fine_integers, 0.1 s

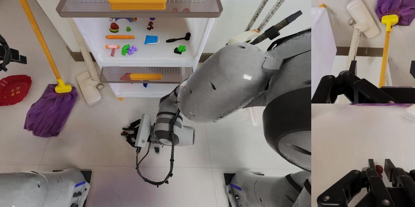R 237 166 18, 15 89 -43, 99 -16 0, 24. L 352 442 393, 47 -1 -88, -2 100 -2, 89. Camera 66 3 711, 43 1 -90, 2 -100 -1
23747,16612,1758,-16682,-14238,-10595,2427,35245,44176,39333,-307,26480,-203,8872

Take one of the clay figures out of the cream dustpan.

23587,16348,2406,-16670,-14251,-10609,4249,35212,44045,39136,-158,26517,-194,8489
